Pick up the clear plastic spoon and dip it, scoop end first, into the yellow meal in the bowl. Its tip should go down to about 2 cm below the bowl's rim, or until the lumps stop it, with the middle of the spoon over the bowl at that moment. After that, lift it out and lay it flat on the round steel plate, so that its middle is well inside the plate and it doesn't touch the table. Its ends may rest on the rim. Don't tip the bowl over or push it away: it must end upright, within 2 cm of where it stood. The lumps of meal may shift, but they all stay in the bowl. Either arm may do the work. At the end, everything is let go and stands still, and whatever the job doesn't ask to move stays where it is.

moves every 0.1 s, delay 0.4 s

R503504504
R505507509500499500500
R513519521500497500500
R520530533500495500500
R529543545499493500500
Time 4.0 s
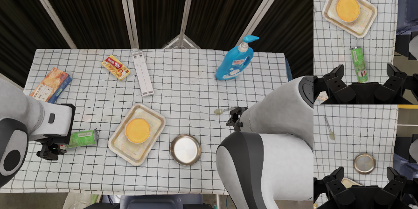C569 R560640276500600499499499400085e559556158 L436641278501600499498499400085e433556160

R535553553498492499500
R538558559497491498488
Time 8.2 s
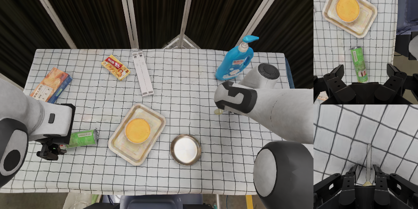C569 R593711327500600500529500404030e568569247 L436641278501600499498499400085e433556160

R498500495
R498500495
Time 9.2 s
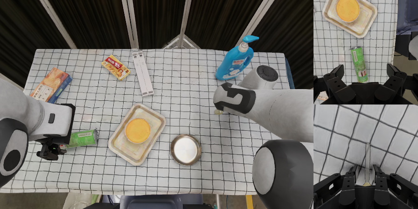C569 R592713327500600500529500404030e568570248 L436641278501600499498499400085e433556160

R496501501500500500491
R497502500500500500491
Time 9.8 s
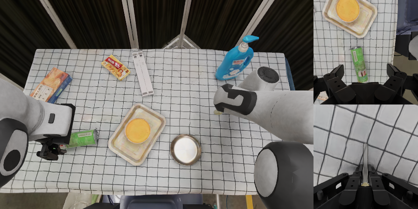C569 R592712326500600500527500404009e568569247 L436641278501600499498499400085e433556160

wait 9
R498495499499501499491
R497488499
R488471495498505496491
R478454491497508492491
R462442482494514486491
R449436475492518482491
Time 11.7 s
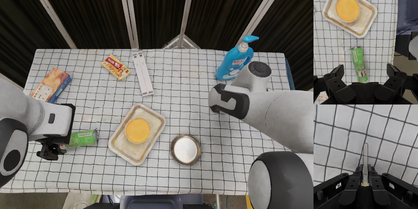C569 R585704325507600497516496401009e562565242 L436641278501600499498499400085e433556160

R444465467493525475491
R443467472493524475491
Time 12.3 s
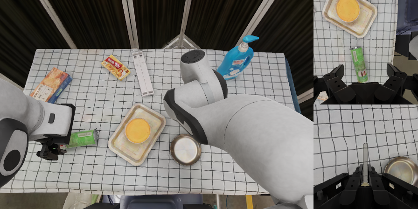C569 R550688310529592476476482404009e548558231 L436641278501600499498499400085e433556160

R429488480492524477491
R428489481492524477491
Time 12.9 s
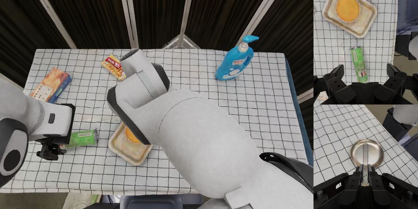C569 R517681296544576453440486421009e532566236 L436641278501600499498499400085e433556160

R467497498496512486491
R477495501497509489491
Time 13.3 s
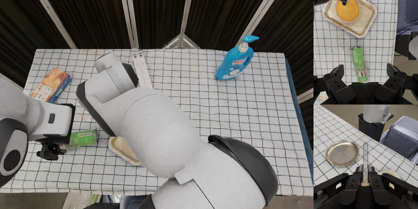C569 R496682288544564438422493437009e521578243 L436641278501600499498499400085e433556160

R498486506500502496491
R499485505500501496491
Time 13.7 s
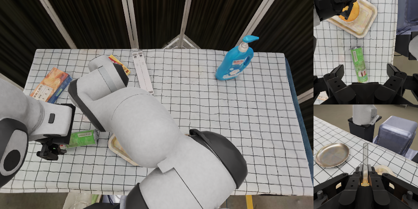C569 R489685286544559432417497444009e516586247 L436641278501600499498499400085e433556160

R501487503500501497491
R501487503499501497491
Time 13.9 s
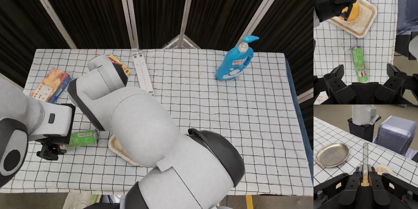C569 R488685287544558432417498445009e516587247 L436641278501600499498499400085e433556160

R501487503499501497491
R502487503500501497491
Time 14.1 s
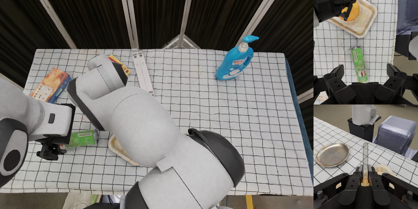C569 R488685287544558432417498445009e516587247 L436641278501600499498499400085e433556160

R502487504500501497491
R502487504500501497491
R502487504500501497491
R502487504500501497491
R502487504500501497491
R502488504500501497491
R502492503
R501496502
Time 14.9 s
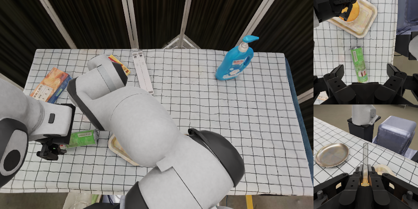C569 R488684287544558431417498445009e516587247 L436641278501600499498499400085e433556160

hold
hold
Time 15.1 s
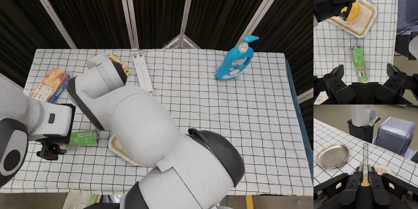C569 R488683287544558431416498445009e516587247 L436641278501600499498499400085e433556160

hold
R500503500
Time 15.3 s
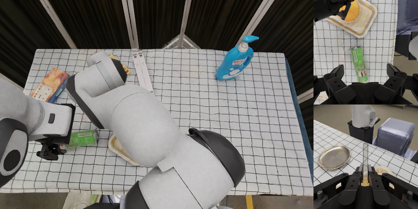C569 R489682288544557431416499446009e516587247 L436641278501600499498499400085e433556160

R499506501
R499507501
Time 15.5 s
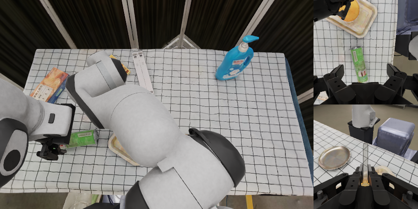C569 R489681288544557431416499446009e516587248 L436641278501600499498499400085e433556160

R499509502
R498509502
R498509502
R498509503
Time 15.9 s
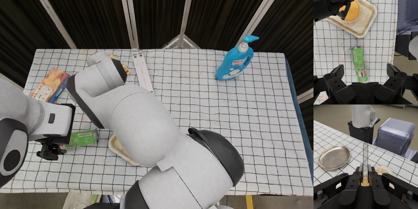C569 R489682288544557431416499446009e516587248 L436641278501600499498499400085e433556160

R497510503
R497510503
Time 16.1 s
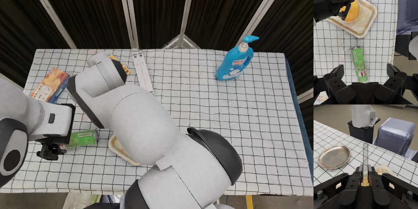C569 R489683288544557430416500446009e516588248 L436641278501600499498499400085e433556160

R497510503
R497510504
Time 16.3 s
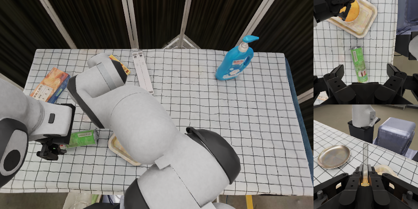C569 R489684288545556430416500446009e515589249 L436641278501600499498499400085e433556160

R497511504
R496511504
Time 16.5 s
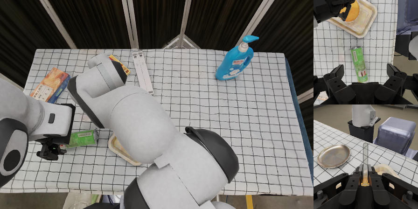C569 R489685288545556430416500446009e515590249 L436641278501600499498499400085e433556160

R496512504
R496512505
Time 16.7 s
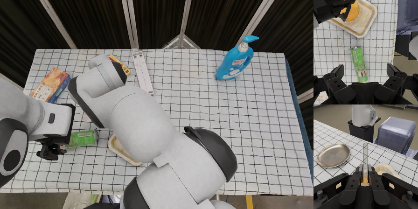C569 R488686288545556430416500446009e515591249 L436641278501600499498499400085e433556160

R497511504
R497510504
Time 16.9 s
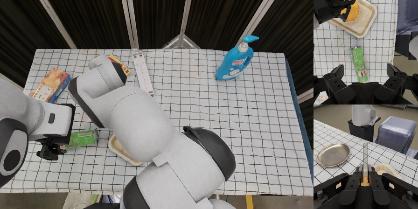C569 R488687288545555430416500446009e514591250 L436641278501600499498499400085e433556160

R500500500500500500491
hold
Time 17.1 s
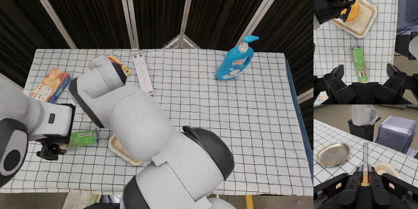C569 R488688289545555430416500446009e514592250 L436641278501600499498499400085e433556160

hold
hold
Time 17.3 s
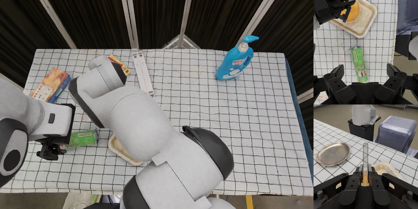C569 R488688289545555430416500446009e514592250 L436641278501600499498499400085e433556160

hold
R502494499
R504488497502500501491
R517478492509503505491
R529469487517505509491
R545469481525507513491
R542473478521506512491
R553479469525507514491
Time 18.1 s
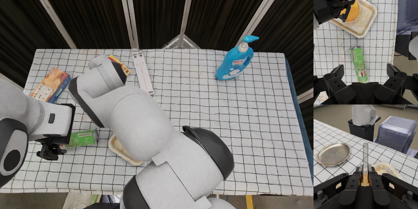C569 R488687289545556430416500446009e515591249 L436641278501600499498499400085e433556160

R561493465530507515491
R569504464535508517491
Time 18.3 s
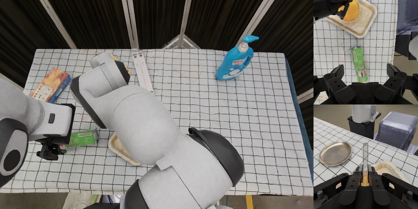C569 R491685290541563434414502448009e517584246 L436641278501600499498499400085e433556160

R577513460536507517491
R582521453535507517491
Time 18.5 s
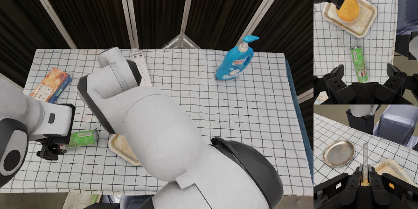C569 R496680290534572440412502453009e524573239 L436641278501600499498499400085e433556160

R580536448530506515491
R574548448526504513491
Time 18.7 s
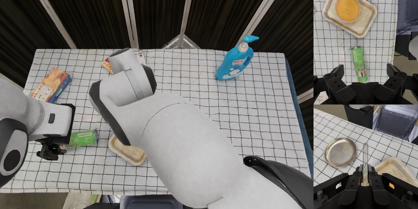C569 R502680290526583450409503458009e532563231 L436641278501600499498499400085e433556160

R556549458519501509491
R539546469512498506491
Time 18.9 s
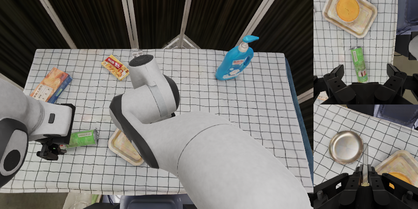C569 R512681290516593466407503463009e543555221 L436641278501600499498499400085e433556160

R522538480507496503491
R513533489505495502491
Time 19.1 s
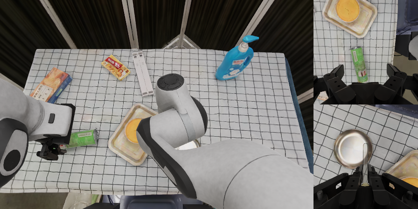C569 R524686285508597479405502469009e552551212 L436641278501600499498499400085e433556160

R507529494503495501491
R504526495502495501491
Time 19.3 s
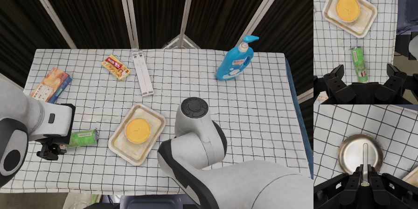C569 R533694279504599487404500473009e557550208 L436641278501600499498499400085e433556160

R502522495502495501491
R500518495502494501491
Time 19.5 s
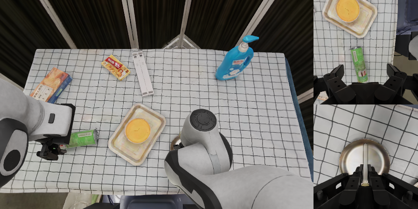C569 R537700276503599490404500473009e556550209 L436641278501600499498499400085e433556160

R498513495502494501491
R496510495502495501491
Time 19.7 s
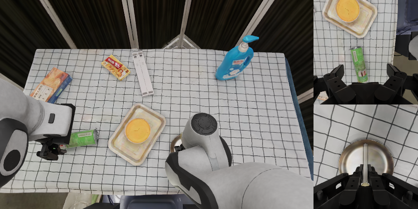C569 R538703276502600491404500473009e554551213 L436641278501600499498499400085e433556160

R496506495501495501491
R495504495501495501491
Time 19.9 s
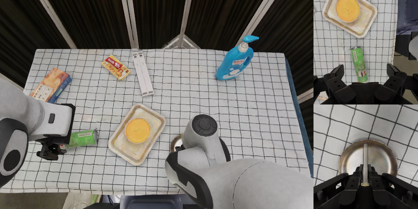C569 R539706276502600491404500473009e552552216 L436641278501600499498499400085e433556160

R495502496502495501491
R495502497502495501491
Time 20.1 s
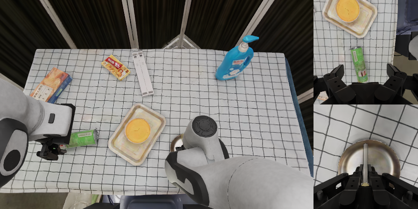C569 R539708276503600492404500473009e551552217 L436641278501600499498499400085e433556160

R495502497502495501491
R495502496501495501491
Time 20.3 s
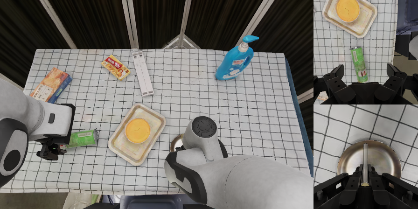C569 R539709275503600491404500473009e550553218 L436641278501600499498499400085e433556160

R495502496501495501491
R495502496501495501491
R496502496501495501491
R496501496501495501491
R497501496502496501491
R498501497502496501491
R498501496501496501491
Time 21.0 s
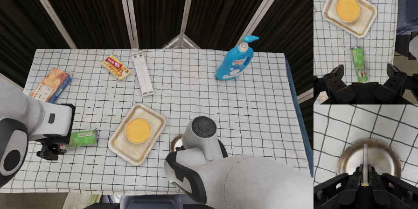C569 R539709275503600491404500473009e550553218 L436641278501600499498499400085e433556160

R498501495501497501491
R498501495501497501491
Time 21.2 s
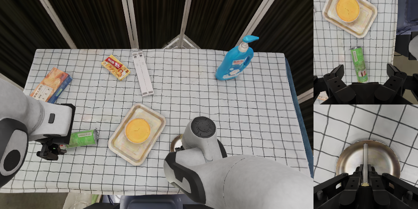C569 R539709275503600491404500472009e550553218 L436641278501600499498499400085e433556160

R498501495501497501491
R499501496501497501491
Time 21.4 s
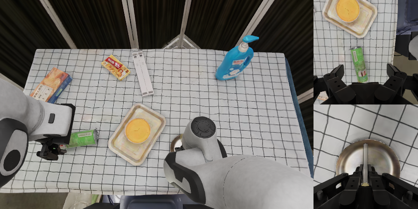C569 R539709276503600492404500472009e550553218 L436641278501600499498499400085e433556160

R499501496501497501491
R499501496501497501491
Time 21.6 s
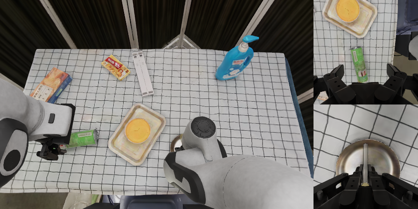C569 R538709276502600492404500471009e550553218 L436641278501600499498499400085e433556160

R499501496501497501491
R499501496501497501491
R499501496501497501491
R499501496501497500491
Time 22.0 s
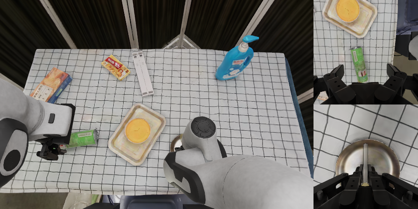C569 R538709276502600492404500471009e550553218 L436641278501600499498499400085e433556160

R499501496501497500491
R499501496501497500491
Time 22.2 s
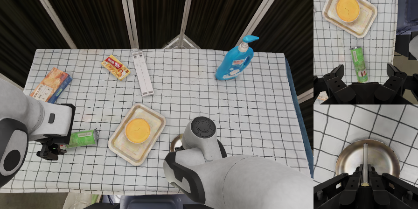C569 R538709276502600492404500471009e550553218 L436641278501600499498499400085e433556160

R499501496501497500521
R499501496501497500521
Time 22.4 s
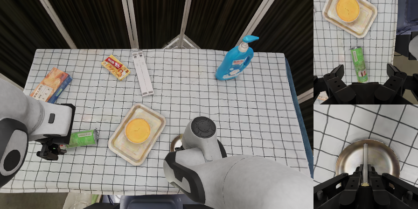C569 R538709276502600492404500471009e550553218 L436641278501600499498499400085e433556160

R499501496501497500520
R499501496501497500512
R500501496
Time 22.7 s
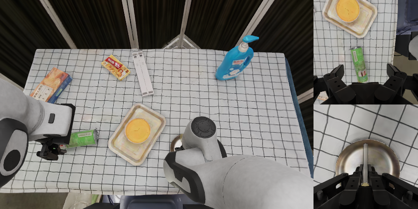C569 R538709276502600492404500471009e550553218 L436641278501600499498499400085e433556160

R501500497
R502500499
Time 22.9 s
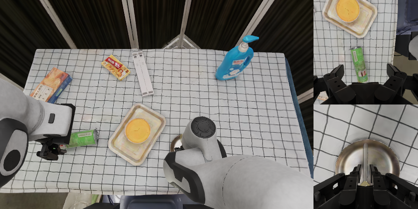C569 R538709275502600492404500471022e550553218 L436641278501600499498499400085e433556160

R502499500
R502499501
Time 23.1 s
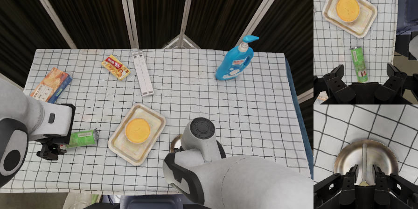C569 R538710275502600492405500470030e550553218 L436641278501600499498499400085e433556160

R502499501
R502499501
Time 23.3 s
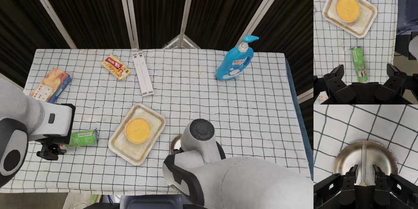C569 R538710274502600492405500469030e550553218 L436641278501600499498499400085e433556160

R502499501
R502493501
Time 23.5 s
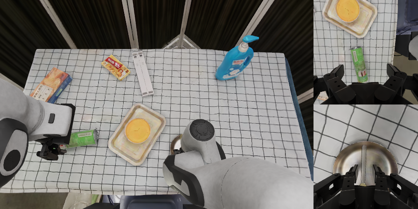C569 R538710274502600493405500469030e550553218 L436641278501600499498499400085e433556160

R502487501
R501469500
R500453499
R499438498500503501500
R499428497500504502500
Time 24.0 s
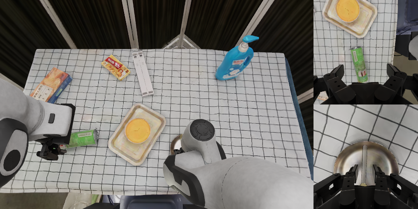C569 R538710275503600493405500468030e550553218 L436641278501600499498499400085e433556160

R500436496500504502500
R501447495500503501500
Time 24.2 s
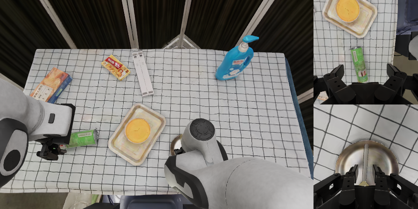C569 R538707275504600493406501466030e552552216 L436641278501600499498499400085e433556160

R501466494
R500481494
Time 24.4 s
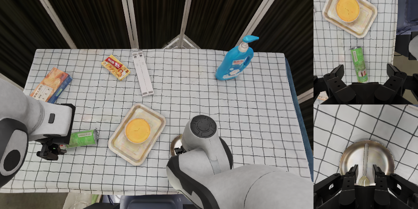C569 R538700276504600493406501466030e557550209 L436641278501600499498499400085e433556160

R500491494498503499500
R500496493498503499500
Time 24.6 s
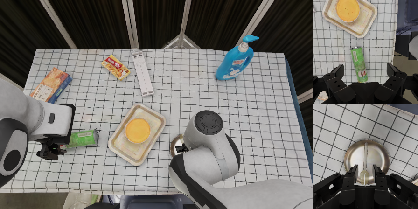C569 R538691276502600494406500466030e563549200 L436641278501600499498499400085e433556160

R501497494498503499500
R501497494498503499500
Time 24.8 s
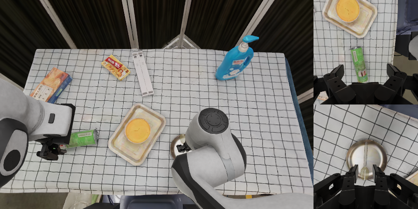C569 R538686276501600495406500466030e566548194 L436641278501600499498499400085e433556160

R501497494498503499500
R501497495498503499500
